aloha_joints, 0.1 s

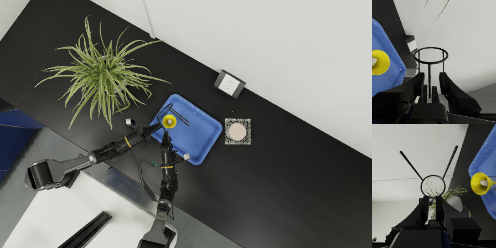R joints 20 106 -52 -21 -49 105, 448 -66 228, 82 58 -1, -1 -1 -100, 5. L joints -37 113 -65 -12 -43 -84, 463 -22 234, 88 -48 2, -1 2 100, 31. Camera 441 -170 1126, 10 6 -99, 52 -85 0
[-0.649, 1.968, -1.131, -0.206, -0.747, -1.461, 0.31, 0.343, 1.857, -0.909, -0.359, -0.860, 1.833, 0.05]

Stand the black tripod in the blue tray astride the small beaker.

[-0.636, 1.975, -1.140, -0.178, -0.728, -1.485, 0.00, 0.342, 1.857, -0.909, -0.360, -0.860, 1.834, 0.00]
